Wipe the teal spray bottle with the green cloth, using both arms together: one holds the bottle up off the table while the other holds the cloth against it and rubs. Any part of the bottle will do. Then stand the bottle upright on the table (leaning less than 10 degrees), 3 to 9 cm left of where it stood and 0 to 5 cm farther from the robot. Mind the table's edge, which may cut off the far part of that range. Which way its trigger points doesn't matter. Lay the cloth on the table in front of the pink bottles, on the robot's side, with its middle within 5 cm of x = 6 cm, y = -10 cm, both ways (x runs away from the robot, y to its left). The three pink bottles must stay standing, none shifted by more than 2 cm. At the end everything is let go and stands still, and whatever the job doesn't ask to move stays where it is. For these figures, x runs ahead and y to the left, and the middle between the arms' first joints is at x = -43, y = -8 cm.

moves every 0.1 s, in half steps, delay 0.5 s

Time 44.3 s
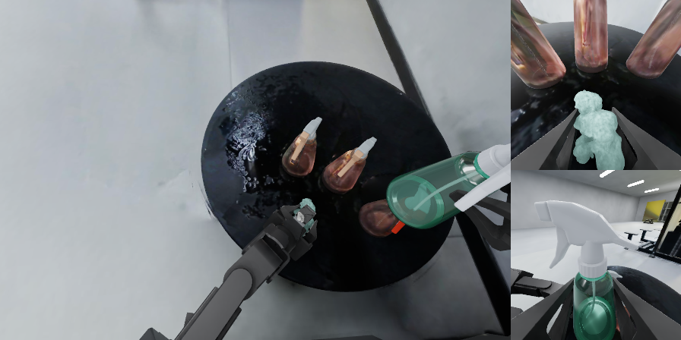C566 R559559279415506552552501585052e661528215 L536639286564546561569500428049e451602204

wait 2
L499502499499500501525
L499502499500500500525
L499500499500500500521
L499494501
L500490503
L500492503
L500492503
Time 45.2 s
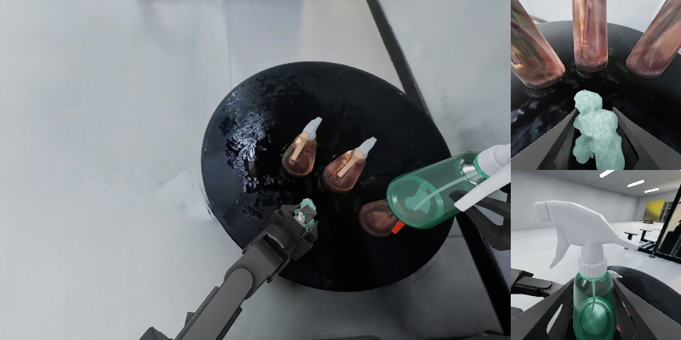C566 R559559279415506552552501585052e661528215 L536641286564548560569500427069e451602204

L485476487501498499529
L471454472501500499529
L462422459505508493516
L448410458507514490500
L464392467512520486500
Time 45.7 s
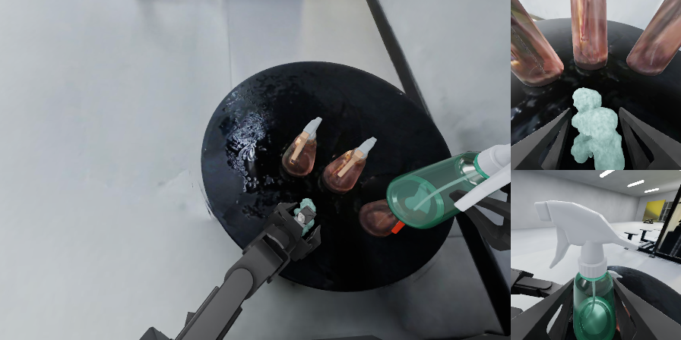C566 R559559279415506552552501585052e661528215 L536641286564548560569500427072e449601203

L484384477512522483500
L502378487513524482500
L504368502518522484500
L500368506516520485500e485470525
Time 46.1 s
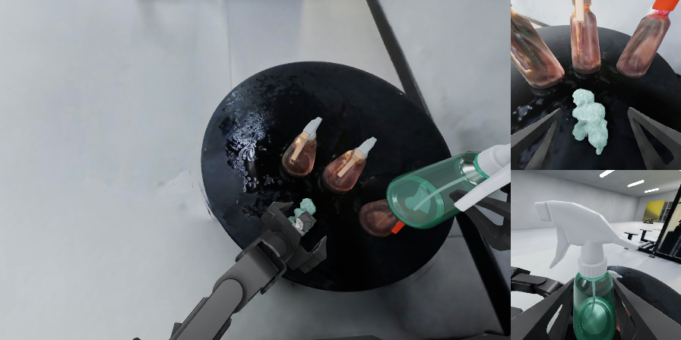C566 R559559279415506552552501585052e661528215 L532629279569545557564498423099e443599200

L501374499513522485500e488472525
L503376500513522482500
L508376500515522484500
L524386508515518486500
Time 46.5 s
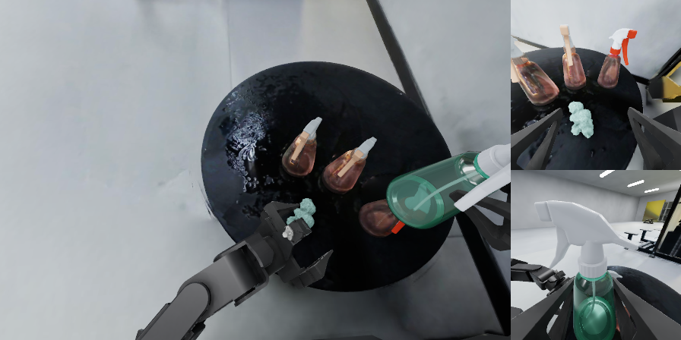C566 R559559279415506552552501585052e661528215 L532611273582534546550495414099e435594200

L542396510513518488500
L565430514507512490500
L573466523
L566494521
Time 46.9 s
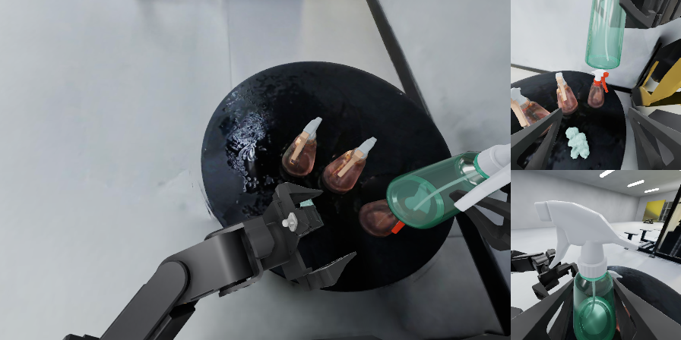C566 R559559279415506552552501585052e661528215 L535588271593520532534495406099e434589206

L542502513
L535500514e535506517
L532504517e533506515
L536500516
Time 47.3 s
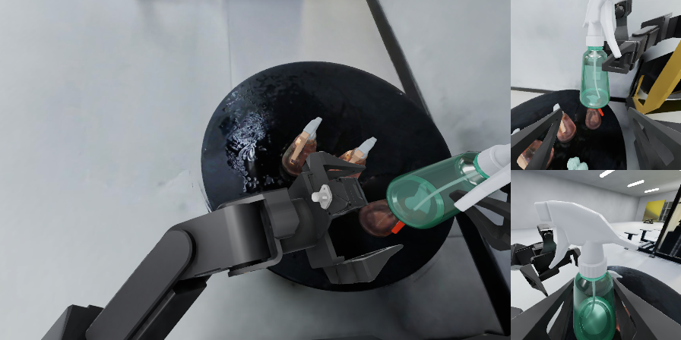C566 R559559279415506552552501585052e661528215 L545570273597510524524500403099e440585215

L528500512
L518500513
L518498511
L518500508
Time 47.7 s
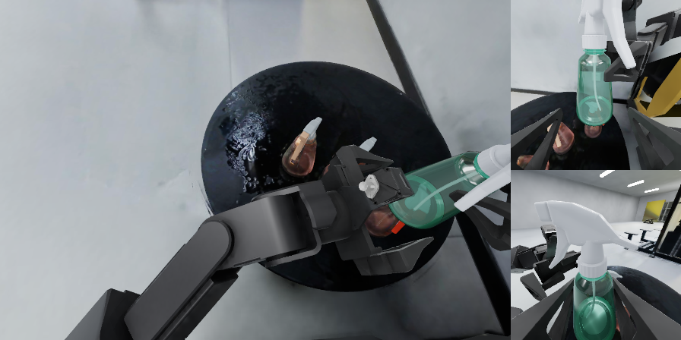C566 R559559279415506552552501585052e661528215 L554571275597511523523500403099e447586220

L518502508
L518502508
L518500508
L512500508501500501485
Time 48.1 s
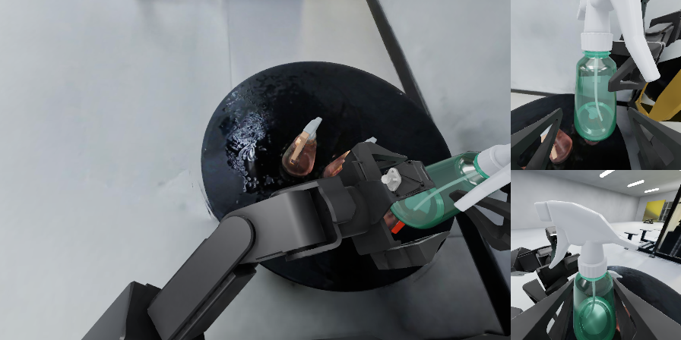C566 R559559279415506552552501585052e661528215 L557571276597511524524500403099e452587221

L507500505501500501485
L503502506500500503492
L503500503
L503500503
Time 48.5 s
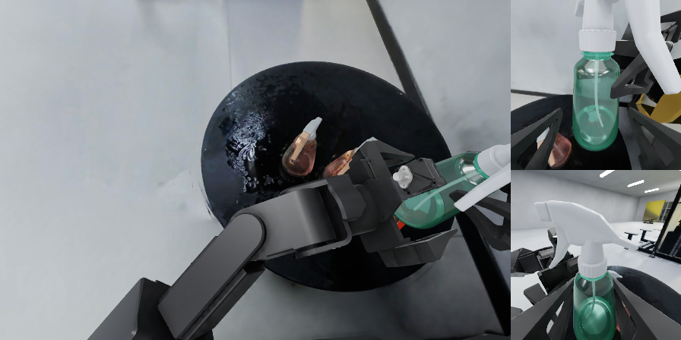C566 R559559279415506552552501585052e661528215 L560571277597511524524499403099e454587222

L503498503
L503498503501500501463
L501500501500500500463
L501500501500500500477
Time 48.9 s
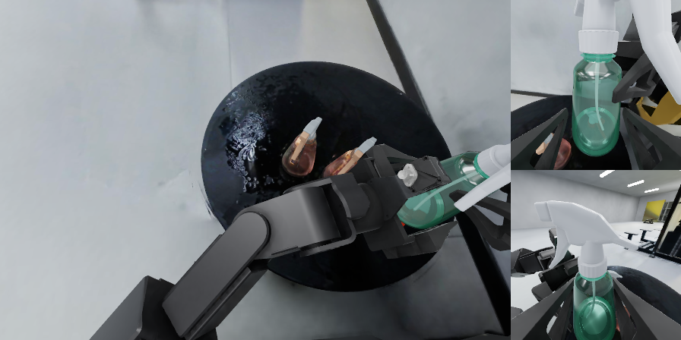C566 R559559279415506552552501585052e661528215 L561571277597511524524499403083e455587223

L501500501500500500479
L500500503500500500479
L500500503500500500479
hold
hold
